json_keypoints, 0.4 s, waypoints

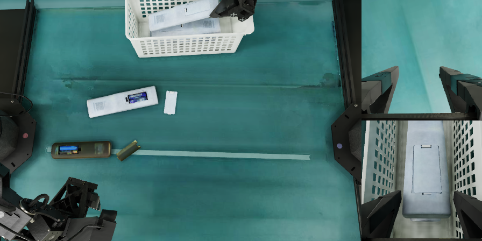R 304 -64 145, -6 65 -76, 100 8 -1, 49. L -190 183 120, -5 -28 -96, -97 25 -2, 39. Camera -164 3 809, 26 0 -96, 1 -100 0
{"right": {"points": [311.3, -141.8, 235.7, 269.9, -66.8, 144.9, 338.5, -61.3, 144.3]}, "left": {"points": [-183.9, 216.5, 235.5, -218.9, 190.4, 119.9, -161.6, 175.7, 121.0]}}

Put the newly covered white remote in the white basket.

{"right": {"points": [310.2, -133.2, 233.6, 277.5, -60.7, 140.0, 329.9, -56.8, 139.4]}, "left": {"points": [-184.1, 216.4, 235.4, -219.5, 190.5, 119.8, -161.2, 175.5, 120.9]}}
